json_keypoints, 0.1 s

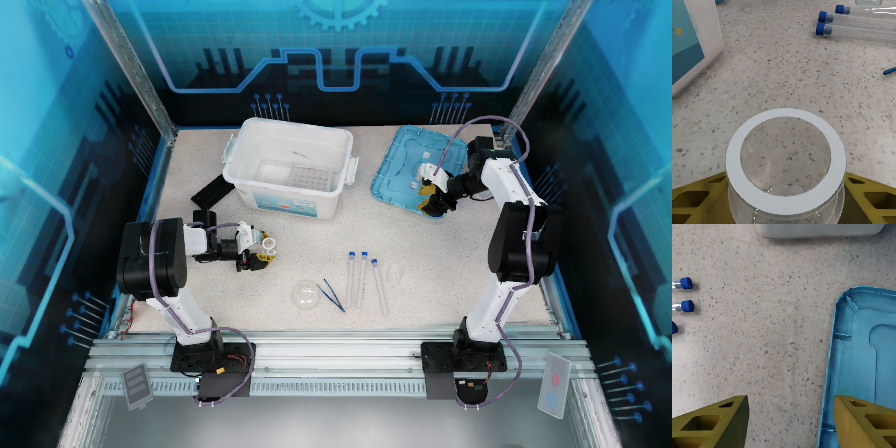R 383 -226 132, 15 68 -72, 98 -20 1, 40. L 277 189 44, 20 -88 -42, -98 -22 -2, 43. Camera -165 2 959, 50 0 -87, 0 -100 0
{"right": {"points": [365.3, -307.1, 218.9, 353.3, -219.6, 132.3, 412.2, -231.9, 132.6]}, "left": {"points": [252.2, 295.0, 94.3, 245.7, 182.1, 43.1, 307.4, 195.7, 44.3]}}

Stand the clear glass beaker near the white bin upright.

{"right": {"points": [365.3, -307.3, 218.8, 353.2, -219.5, 132.4, 412.3, -231.8, 132.7]}, "left": {"points": [243.9, 296.0, 80.0, 238.8, 181.1, 34.7, 296.1, 193.3, 35.4]}}
